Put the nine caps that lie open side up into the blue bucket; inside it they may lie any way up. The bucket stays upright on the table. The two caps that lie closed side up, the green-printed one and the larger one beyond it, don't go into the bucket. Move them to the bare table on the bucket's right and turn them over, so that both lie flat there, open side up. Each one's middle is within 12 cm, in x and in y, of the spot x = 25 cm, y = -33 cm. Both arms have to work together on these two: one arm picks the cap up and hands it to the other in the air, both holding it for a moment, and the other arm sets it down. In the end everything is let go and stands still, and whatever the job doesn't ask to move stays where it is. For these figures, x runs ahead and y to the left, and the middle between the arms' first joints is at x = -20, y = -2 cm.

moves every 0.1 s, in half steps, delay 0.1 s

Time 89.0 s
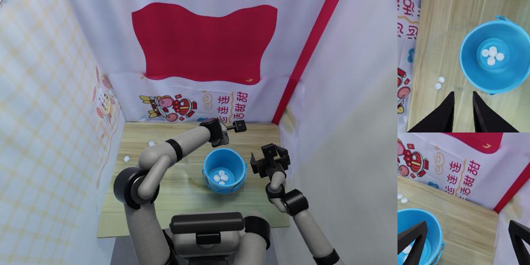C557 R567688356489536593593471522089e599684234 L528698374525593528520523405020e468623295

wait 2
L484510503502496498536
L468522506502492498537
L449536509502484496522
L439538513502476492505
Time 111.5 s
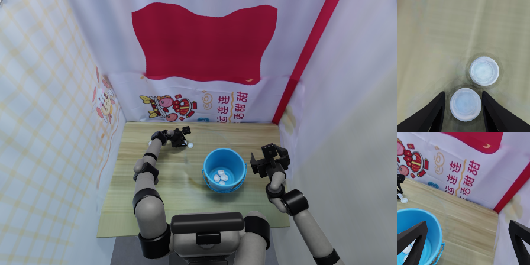C557 R567688356489536593593471522089e599684234 L482791424555582513522500402032e451708337

L500506498500500500490
L498504498500500500490
L500504496500500500490
L498482498
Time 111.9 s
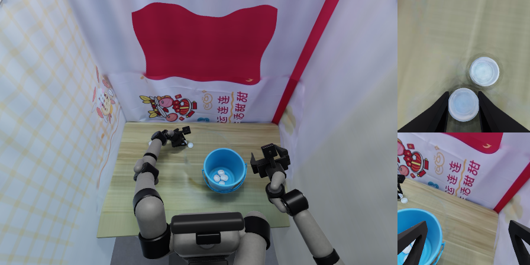C557 R567688356489536593593471522089e599684234 L483791424556582513522500402032e450707337

L500462498
L492424500498502506490
L492396502497504510490
L513386485497508510490
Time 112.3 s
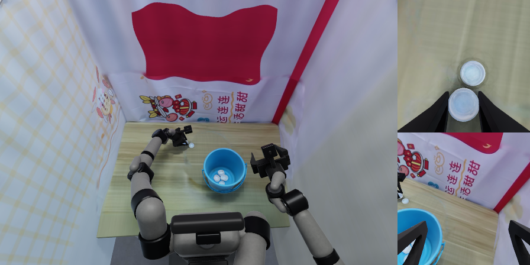C557 R567688356489536593593471522089e599684234 L485781422554584509519498402032e444701335

L528392462493510512490
L539408442491510512490
L544416436493510512490
L548422433493510512490
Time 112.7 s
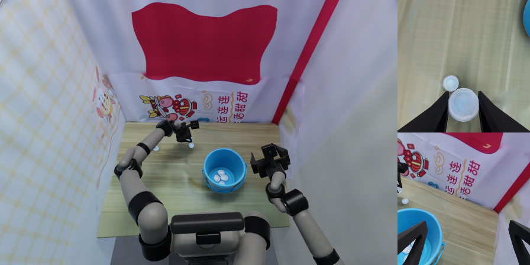C557 R567688356489536593593471522089e599684234 L495762410548588499511493401032e438688333

L550422433493508512490
L554426433495508512490
L556430431495510512490
L556430429493510512490
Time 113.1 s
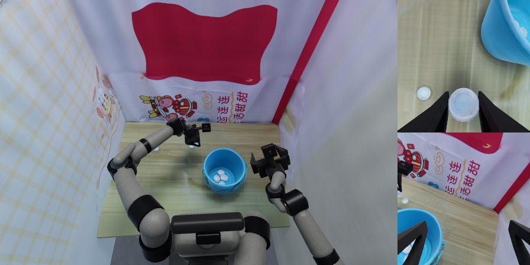C557 R567688356489536593593471522089e599684234 L507748395541591491505488401032e437677331

L558430427493510512490
L562432427493510512490
L569432420491512510490
L569434418491514510490
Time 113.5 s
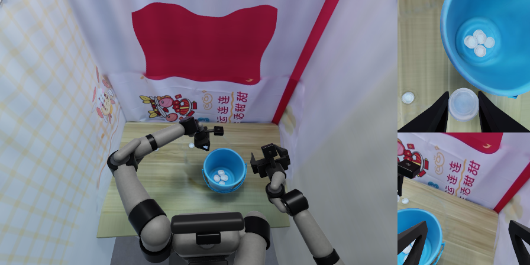C557 R567688356489536593593471522089e599684234 L518735381533593485500484401032e442668331

L567432420491512512490
L560440431493510510490
L553446443496510506490
L528470469498504504490
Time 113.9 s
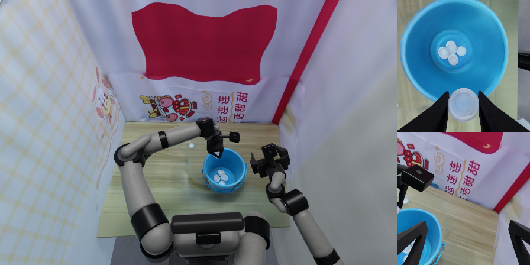C557 R567688356489536593593471522089e599684234 L529724368525594478495479402032e448661332

L511488489
L500496498
L500496498
hold
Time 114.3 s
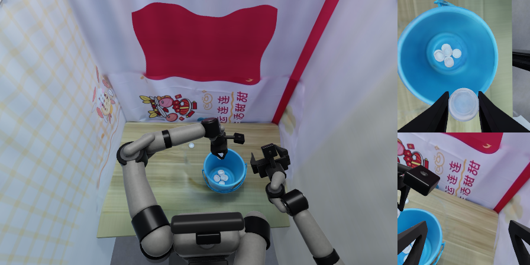C557 R567688356489536593593471522089e599684234 L530722366524594478495478403032e451660333

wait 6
L506520492
L513540487
L517562481
L517572479
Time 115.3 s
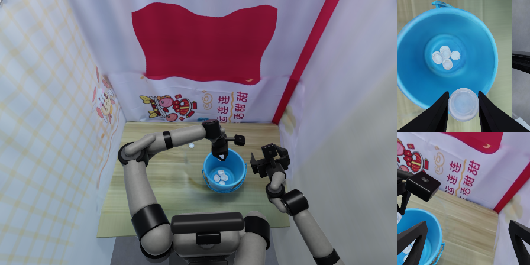C557 R567688356489536593593471522089e599684234 L533727365526594478495479402032e451663334

L511562481
L509562482
L511568489
L507564486
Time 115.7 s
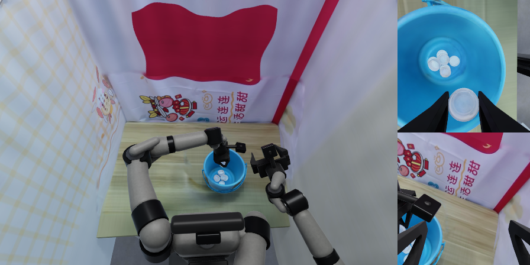C557 R567688356489536593593471522089e599684234 L535740361525594477495478403032e452672337

L506564492
L504568504
L504566498
L502566496
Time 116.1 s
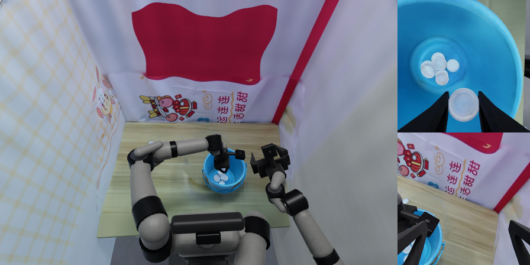C557 R567688356489536593593471522089e599684234 L535752359525594475495476403032e453680338

L506570504
L502562502
L500566498
L504570504
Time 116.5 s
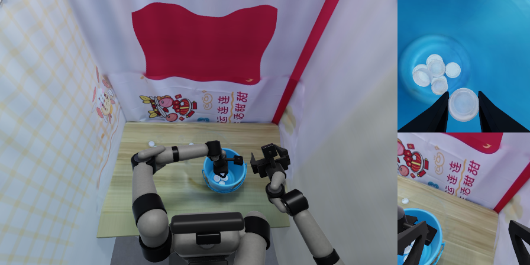C557 R567688356489536593593471522089e599684234 L535764360525594476495476403032e453687339

L502562502
L502558496
L504558502
L502556502
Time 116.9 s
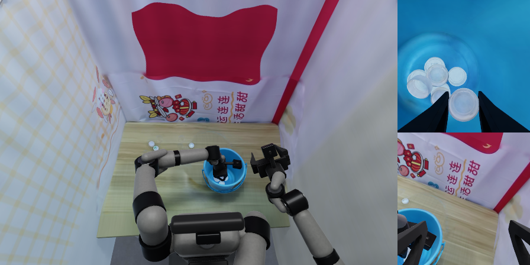C557 R567688356489536593593471522089e599684234 L535775360525594476495477403032e455693338

L500552498
L504538502
L504532502
L502518500502502500520
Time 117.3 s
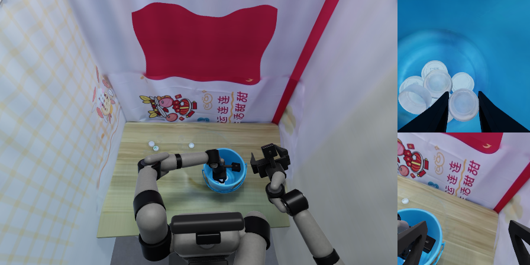C557 R567688356489536593593471522089e599684234 L535783360525594476496476403034e456697338

L502508500502502500520
L502482502504504498520
L502460502504502498508
L502426502
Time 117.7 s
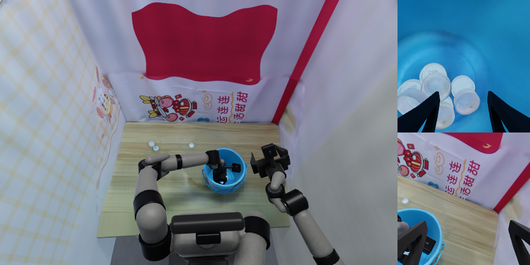C557 R567688356489536593593471522089e599684234 L537780359526594476493477403056e456696338

L494408508
L495390512506498500500
L494386506504494500500
L487386509506492500500
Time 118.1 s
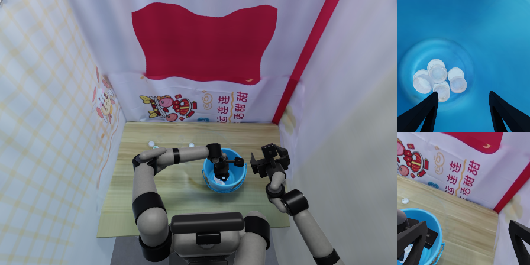C557 R567688356489536593593471522089e599684234 L537759359527594478495478403056e453686338

L479388517508490500500
L466416526508488500500
L458440536508486498500
L446472543506488500500e465458478
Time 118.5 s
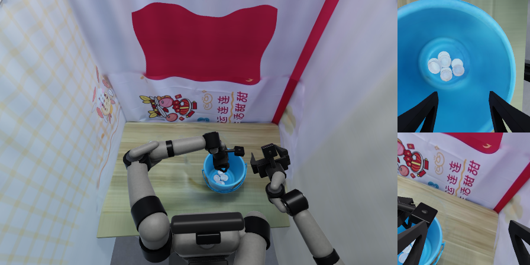C557 R567688356489536593593471522089e599684234 L531740365529594484504483402056e447675336

L439486551506490500500e465458476
L447492547506492500500
L447508545506490500500
L445518549506492500500
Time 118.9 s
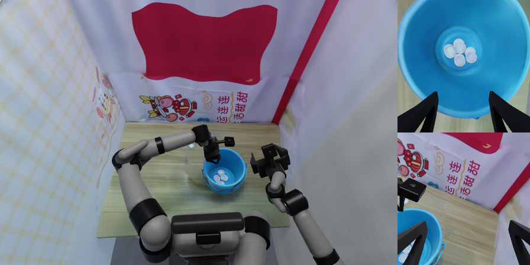C557 R567688356489536593593471522089e599684234 L522737372531594489509486401056e442671333

L445520547504492500500
L445526547504492500500
L449532547506492500500
L450534543504492502500
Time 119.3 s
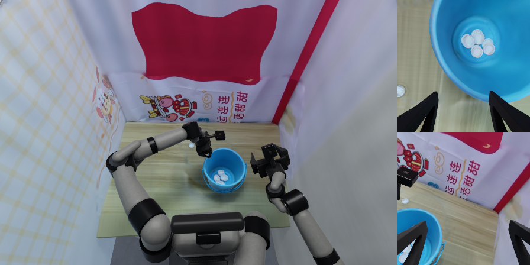C557 R567688356489536593593471522089e599684234 L513741382533594494515489402056e438671331

L454536543504492500500
L455538548504492500500
L456540544504492500500
L459542544504492500500
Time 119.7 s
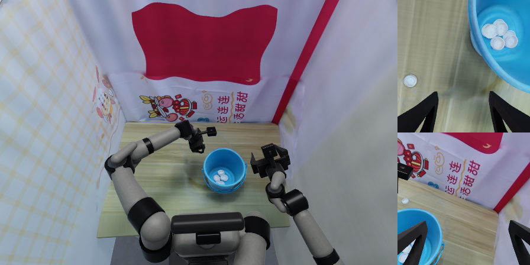C557 R567688356489536593593471522089e599684234 L504747392533594498521491403056e436675330

L461546546504494498500
L464546542504494500500
L472546538504494500500
L479548545506494498500
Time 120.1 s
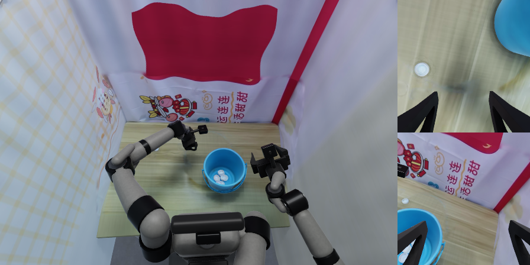C557 R567688356489536593593471522089e599684234 L495757401533594502527493404056e436680331

L481546545506494498500
L482552541506494500500
L488554543506494498500
L492552540506494498500
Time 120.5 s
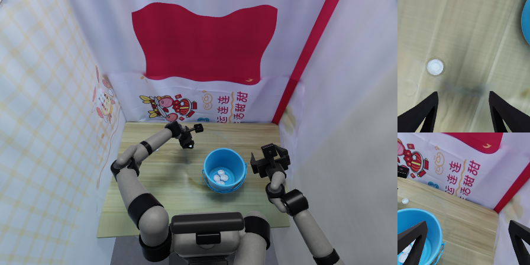C557 R567688356489536593593471522089e599684234 L491767409534594506532494406056e439687333

L494556536506494500500
L498554536508494500500
L502548530506496498500
L503538522504498498500
